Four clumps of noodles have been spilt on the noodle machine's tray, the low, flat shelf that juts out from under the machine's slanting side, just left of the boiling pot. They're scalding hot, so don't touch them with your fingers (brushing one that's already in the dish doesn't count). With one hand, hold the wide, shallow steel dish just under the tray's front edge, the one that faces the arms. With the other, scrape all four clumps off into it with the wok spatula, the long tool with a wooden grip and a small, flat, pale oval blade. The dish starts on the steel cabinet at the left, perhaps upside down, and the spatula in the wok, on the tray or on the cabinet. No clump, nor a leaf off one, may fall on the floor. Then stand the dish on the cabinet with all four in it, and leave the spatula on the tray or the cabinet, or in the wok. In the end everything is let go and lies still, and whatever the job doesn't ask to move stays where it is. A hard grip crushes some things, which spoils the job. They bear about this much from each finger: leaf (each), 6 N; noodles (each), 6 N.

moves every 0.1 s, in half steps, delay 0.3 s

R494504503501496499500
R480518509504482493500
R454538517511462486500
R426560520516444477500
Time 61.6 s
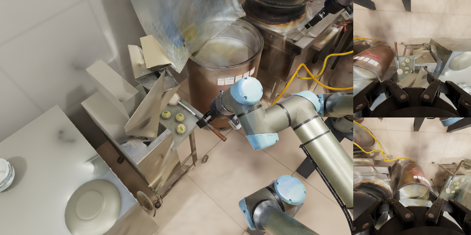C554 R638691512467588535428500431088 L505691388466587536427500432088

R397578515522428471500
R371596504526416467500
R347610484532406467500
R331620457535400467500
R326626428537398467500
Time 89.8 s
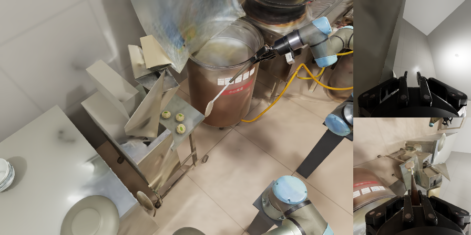C554 R566708476418557509444426461025 L391766257413454516537416460031

L558558677475512540500
L548546623484508529500
L525526557493504513500
L507510513
L501506501
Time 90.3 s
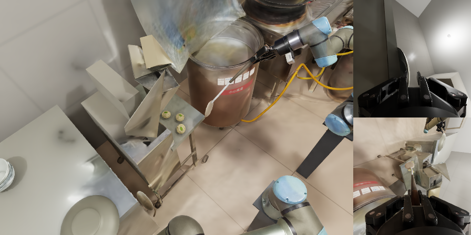C554 R566708476418557509444426461025 L399773286427439531554421470031

L500504500
L500504500
L500504500
L500504500
hold
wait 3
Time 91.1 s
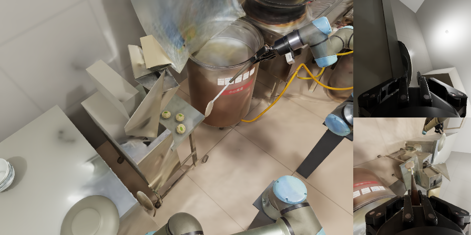C554 R566708476418557509444426461025 L402776293431436534558423471031

L486490506
L473478511
L469472515
L475472512
L479476510
L479476510
L479474510
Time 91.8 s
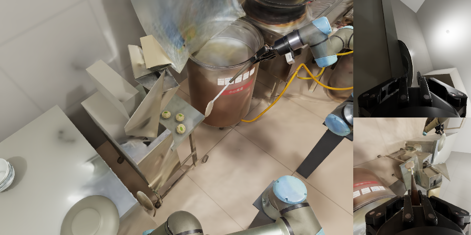C554 R566708476418557509444426461025 L398773295431436534557423471031

L479474510
L486482506
L494490503
L500494500
L500496500
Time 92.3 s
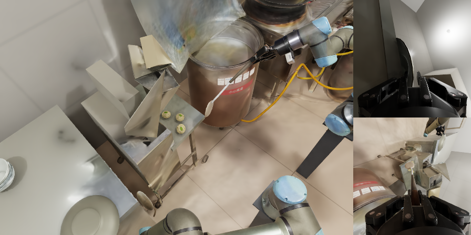C554 R566708476418557509444426461025 L393769297431436534557423471031

L500496500
L500496500
L500496500
hold
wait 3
L500500500500500500470
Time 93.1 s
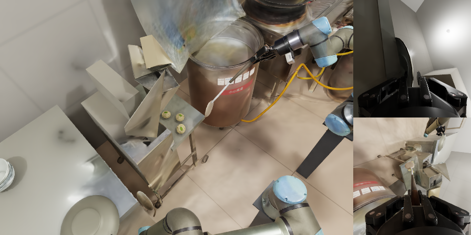C554 R566708476418557509444426461025 L393768297431436534557423471031

L500500500500500500470
L500500500500500500470
L500500500500500500486
L500500500500500500493
L500500500500500500493
L500500500500500500493
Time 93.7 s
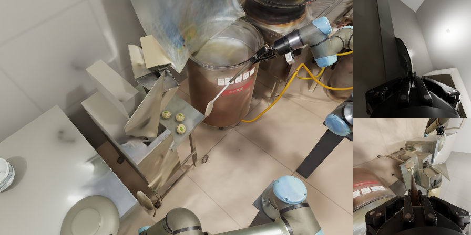C554 R566708476418557509444426461025 L393768297431436534558423471008

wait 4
L500476500
L500452500
L530426498494492486493
L561420497488484475494
L586412494484478465495
L585412492485478466495
L586414491488478464495
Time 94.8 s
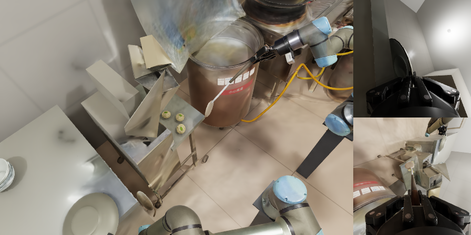C554 R566708476418557509444426461025 L395760297427440533554420474006

L585414492489478465495
L586412494489478465495
L585412492491478463495
L586412494492478462495
L586414494493478463495
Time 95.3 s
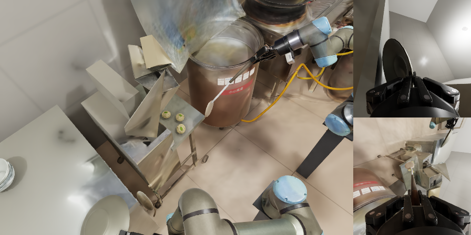C554 R566708476418557509444426461025 L413743296410465525534406490006

L586414494493480463495
L588414492496480463495
L555444494498480462495
L524476498499478463495
L499500499499478463495
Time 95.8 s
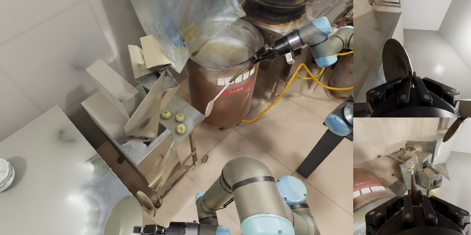C554 R566708476418557509444426461025 L434722294400498509502400499006

L501500499501478462495
L503500497503478462495
L501498499505478463495
L501496499506478464495
L501496499506480464495
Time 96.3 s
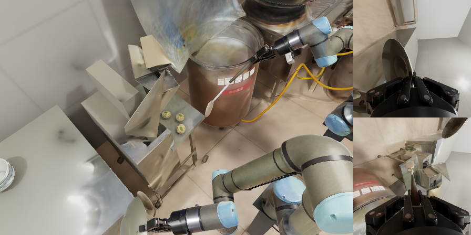C554 R566708476418557509444426461025 L440718293405529492471404498006

L501496499508480463495
L501498499510478463495
L501496499512478464495
L501498499512478464495
L500498500513480466495
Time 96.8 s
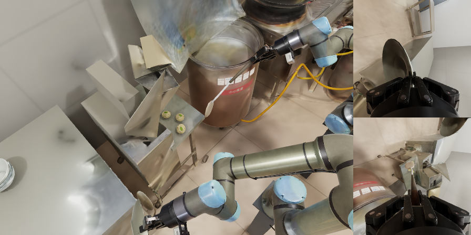C554 R566708476418557509444426461025 L440718293420557479445418486006

L500498500513478466495
L500500500516478466495
L501498499516478466495
L501500499512486478495
L499500499505494491495
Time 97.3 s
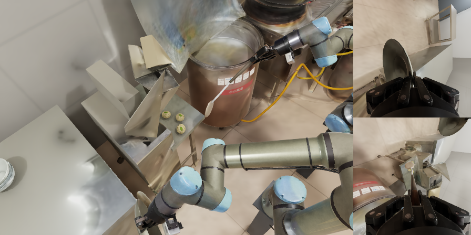C554 R566708476418557509444426461025 L441719293441577475429436469006

hold
hold
hold
hold
L501534528506502497495
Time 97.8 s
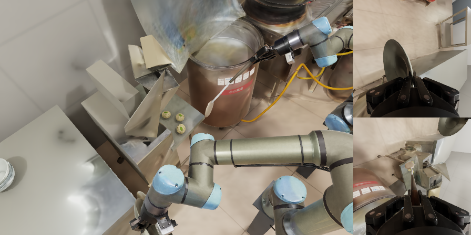C554 R566708476418557509444426461025 L441719293457587476424450458006

L512624597521508487495
L548734684540514469495
L544684645532512475495
L589700662536510468495
L630706668537508461495
L622684647533506462495
L616628602525504468495
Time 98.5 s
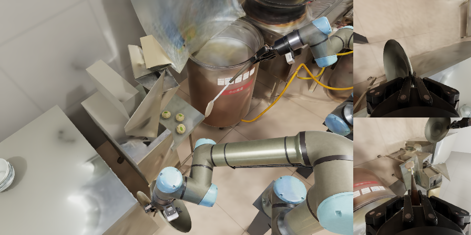C554 R566708476418557509444426461025 L448750318468595496416470456006

L585578562516502480495
L579568553512502481495
L517514514
hold
hold
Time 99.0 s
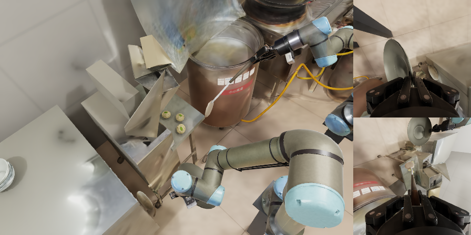C554 R566708476418557509444426461025 L473784345493598518410502456006

hold
L503512511504498496495
L511540538515490487495
L526578574528478474495
L541608602540468461495
L562620615545462449495
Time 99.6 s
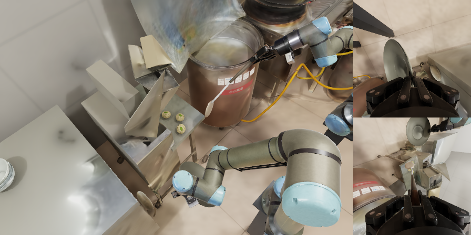C554 R566708476418557509444426461025 L475786347495598520411505455006

L578616613550460442495
L589598601545460438495
L587576580540466441495
L575552558530474451495
L552530533519484468495
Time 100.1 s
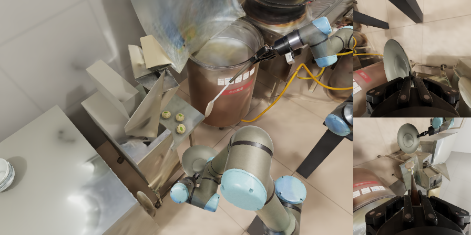C554 R566708476418557509444426461025 L484807368515586548430544443006

L524512515508492486495
L507502504
hold
hold
hold
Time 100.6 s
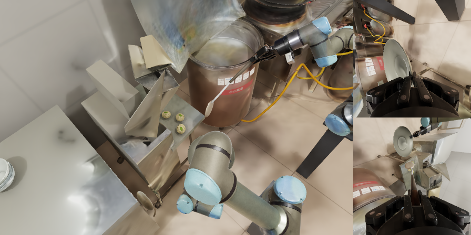C554 R566708476418557509444426461025 L498818380529566569461574446006

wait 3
L483500517
L455498551502500504495
L441496565
L461498543
L488500513
hold
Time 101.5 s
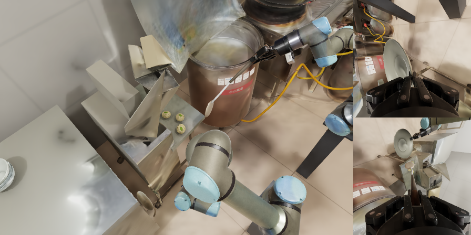C554 R566708476418557509444426461025 L494818386528566570460574446006

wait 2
R490498504
R462492514499496499490
R417486526497494500490
R375488533496492499490
R341502534496490499490
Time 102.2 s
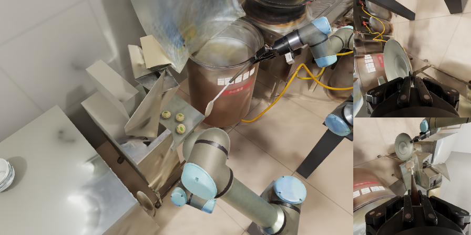C554 R565708476418557508444426461025 L491818389528566570459574446006

R321518526496490499490
R315538512496490499490
R329548497496492499490
R360550488497492500490
R408536489
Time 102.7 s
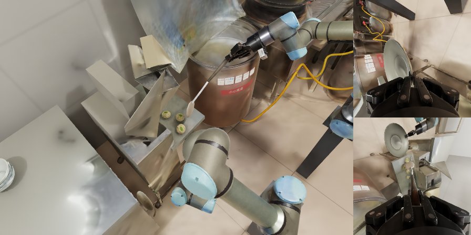C554 R533708483419558501447426460025 L491818389527566570459574446006

R459518494
R490504499
hold
hold
hold
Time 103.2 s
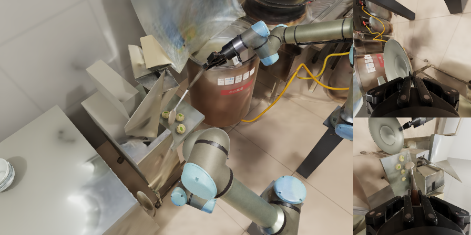C554 R509716481419558496448425459025 L491818389527566570459574446006

R501512501499500499490
R500524500497502497490
R499534501
R499530501497504500490
R500528500
R500530500496504499490
R500534500
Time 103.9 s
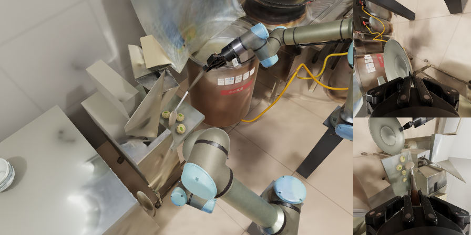C554 R509719481419559496447425460025 L491818389527566570459574446006

R500530500
R510520493499500499490
R518512487
R526508481
R518504487
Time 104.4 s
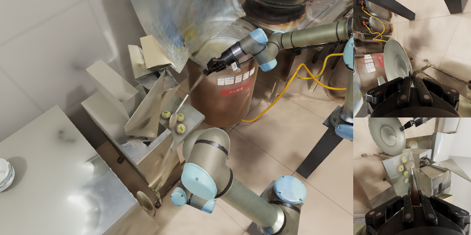C554 R510726481419559497446424463025 L491818389527566570459574446006

R519502485
R521500484
R528498480
R521498484
R521498484
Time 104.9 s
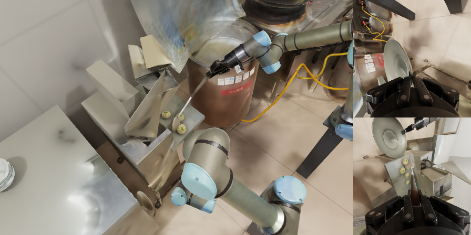C554 R514728478420560496446425463025 L491818389527566570459574446006

R524498484
R526498481
R521498484
R525486482
R532472478
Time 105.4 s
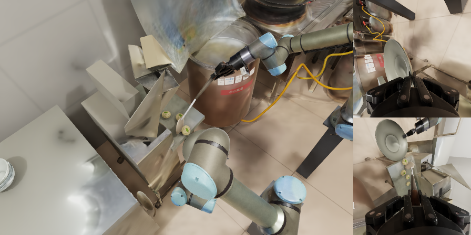C554 R520728474420560496446425463025 L491818389527566570459574446006

R525434482
R511406491
R500424500
R500466500
hold
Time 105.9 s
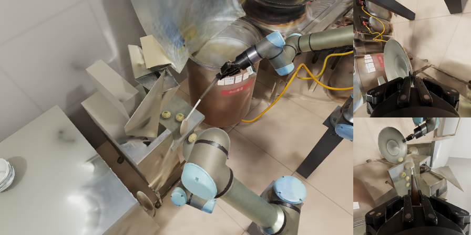C554 R525724469420560496446425463025 L491818389527566570459574446006

hold
hold
hold
hold
hold
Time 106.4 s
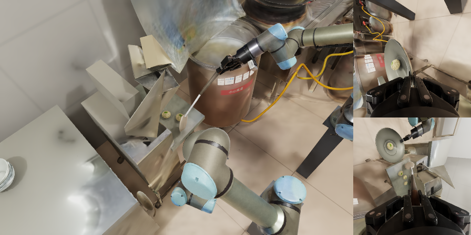C554 R525714469420559496446424463025 L491818389527566570459574446006

hold
L519500538501510499495
L559498606503528500495
L580498631504536498495
L556500584501524499495
L516502524500506497495
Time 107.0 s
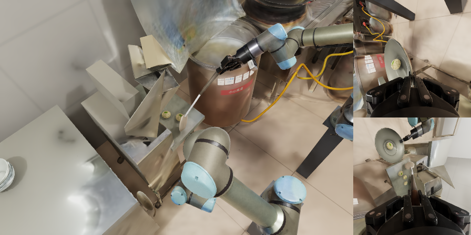C554 R525714469420559496446424463025 L493818393530566569457574448006

hold
hold
hold
hold
hold
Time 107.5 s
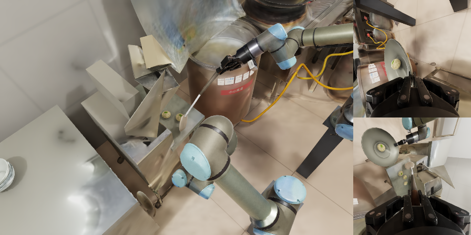C554 R525714469420559496446424463025 L501818407539565565452575455006

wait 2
R486500520
R455500573499496499490
R421502641497490500490
R408508686499488501490
R421516687497488503490
R450516637499492501490
R479510566
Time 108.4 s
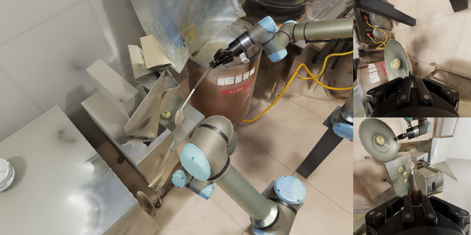C554 R518714481420560494446424462025 L501818407539565565452575454006

R495504514
hold
hold
hold
R500512500
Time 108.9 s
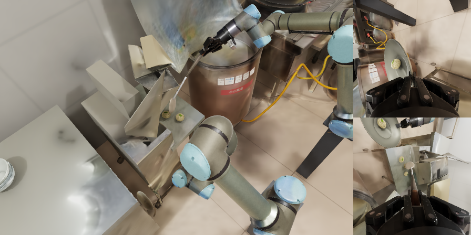C554 R507716507420559488450423460025 L501818407539565565452575454006

R500524500499502499490
R501534499497504497490
R501532499497506497490
R501532499
R501534499497504497490
R503536500497504494490
R501532499497504494490
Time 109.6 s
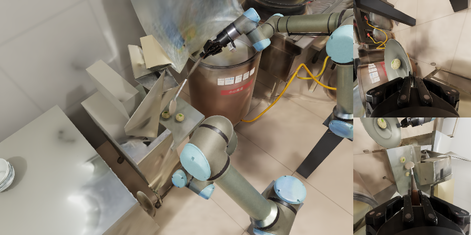C554 R507721507420559490448423462025 L501818407539565565452575454006

R513522493
R521512487
R529504484
R525500485
R526500484
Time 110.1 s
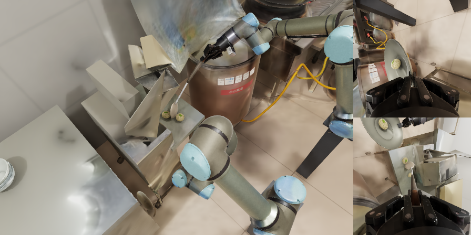C554 R508728506422561490445424465025 L501818407539565565452575454006

R526498484
R529496484
R528498485
R529498484
R529498484
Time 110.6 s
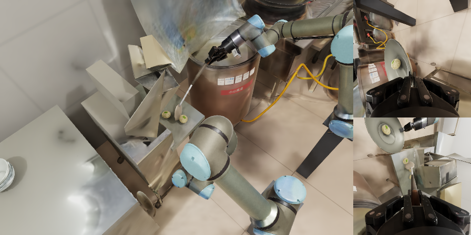C554 R514729502422562490445424465025 L501818407539565565452575454006

R529498484
R526498484
R526498484
R528496482
R529498484
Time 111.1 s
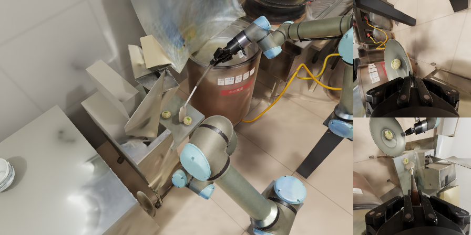C554 R521729499422562490445424465025 L501818407539565565452575454006

R526498484
R528498485
R526498484
R529498484
R526498484
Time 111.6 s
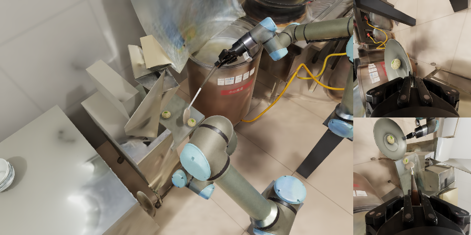C554 R527729495422562490445424465025 L501818407539565565452575454006

R528494485
R526490484
R526486484
R525486485
R517492491
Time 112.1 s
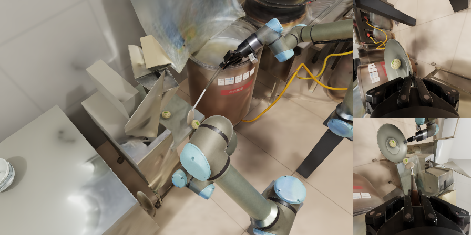C554 R532728492422561490445424465025 L501818407539565565452575454006

R507450496
R501408499
R500416500
R500466500
hold
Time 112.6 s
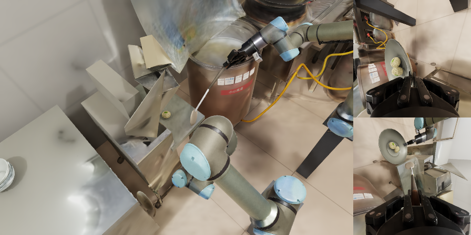C554 R536725489422562490445424465025 L501818407539565565452575454006

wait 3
L496500490500498500494
L484500474503494500494
L479500464503492500494
L487500476501494499494
L498500493
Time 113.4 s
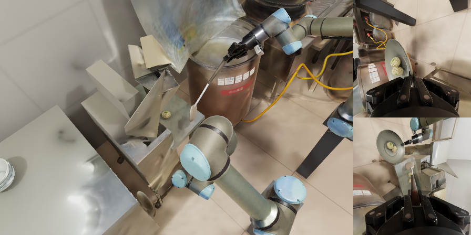C554 R536715489422561490445424465025 L500818406539565566452575454006

hold
hold
hold
hold
R485498513500502500490
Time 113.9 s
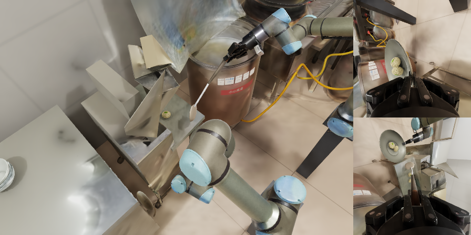C554 R536715489422561490445424465025 L498818402537564567454576453006

R443494545499508499490
R387492586499518499490
R343498610499524499490
R329510607499526499490
R344518589497522500490
R394516556499516501490
R451510525499508501490
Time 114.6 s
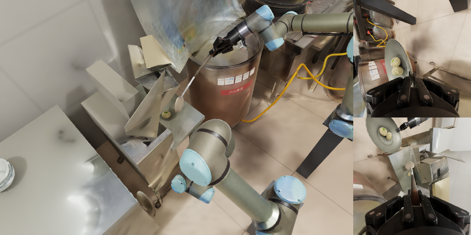C554 R515714504421562499441424472025 L498818402537564567454576453006

R489502506
hold
hold
hold
hold
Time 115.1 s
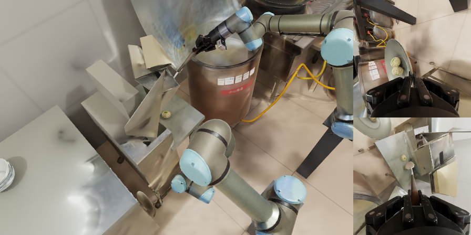C554 R498717514421562505439424478025 L498818402537564567454576453006

R496510496
R490520490
R487526485500502500490
R487526485
R490526485499504499490
R488528486
R488528486
R488526486499502499490
